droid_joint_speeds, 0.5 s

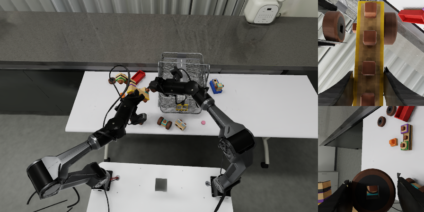R joints 31 101 -88 51 37 11, 388 47 278, 41 78 -47, 8 -55 -83, 51. L joints -44 67 -48 79 35 53, 325 139 300, 95 -13 -30, -8 81 -58, 31. Camera -130 -2 938, 52 3 -85, 5 -100 -1

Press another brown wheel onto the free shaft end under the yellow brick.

[0.03, 0.02, 0.01, 0.01, -0.04, -0.01, 0.62, 0.00, 0.00, 0.00, 0.00, 0.00, 0.00, 0.83]
